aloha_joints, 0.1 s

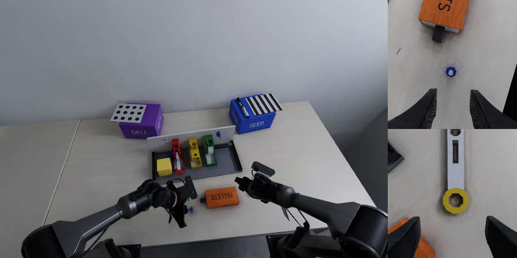R joints 41 78 -33 -26 46 93, 208 -219 82, 30 -18 -94, -57 -82 -3, 66. L joints -51 79 -43 -14 42 33, 152 65 118, 9 -33 -94, -96 -29 1, 35. Camera -77 17 874, 62 -1 -79, -6 -100 -3
[-0.882, 1.374, -0.747, -0.250, 0.728, 0.572, 0.35, 0.713, 1.361, -0.577, -0.457, 0.805, 1.627, 0.66]

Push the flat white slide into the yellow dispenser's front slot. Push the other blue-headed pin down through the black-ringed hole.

[-0.896, 1.427, -0.731, -0.245, 0.645, 0.544, 0.34, 0.687, 1.426, -0.540, -0.496, 0.729, 1.655, 0.67]
